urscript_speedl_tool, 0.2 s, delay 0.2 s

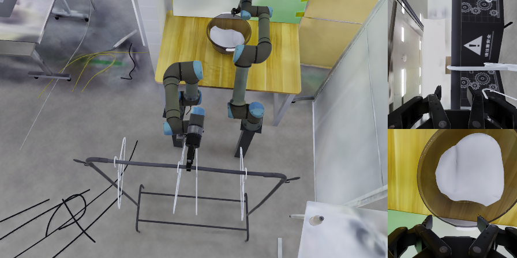R 355 1909 1849, -7 95 30, -99 -4 -11, 88. L -31 1472 448, -16 3 -99, 0 100 3, 54. Camera 2191, 0 91 41, 100 0 0

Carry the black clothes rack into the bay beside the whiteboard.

speedl(in_tool([0.000, 0.000, 0.000, 0.00, 0.00, 0.00]), a=5) # right
rq_move(0) # right
speedl(in_tool([-0.001, 0.002, 0.001, 0.00, 0.00, 0.00]), a=5) # left
rq_move(96) # left
